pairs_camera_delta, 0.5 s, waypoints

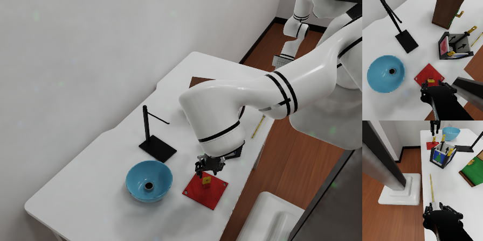R 379 -64 1172, -27 92 28, -86 -36 36, 31. L 85 168 861, -5 62 79, 97 -16 19, 44. Camera 799, 1 -73 -68

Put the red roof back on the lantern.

R: position x=+0 y=+0 z=+0 rotation rx=+0.0 ry=+0.0 rz=+0.1 grip=+1 | L: position x=+0 y=+25 z=+24 rotation rx=-0.2 ry=+0.5 rz=+0.2 grip=-9
